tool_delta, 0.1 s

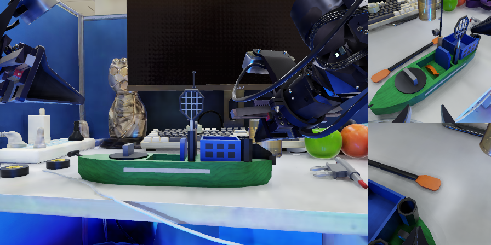R 116 41 424, -31 51 81, 93 -1 36, 0. L -142 -17 351, 69 34 64, 69 -1 -73, 26. Camera 111, 0 4 100, 100 0 0

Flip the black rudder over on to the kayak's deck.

R505496478501499501500 L500500500500500500499
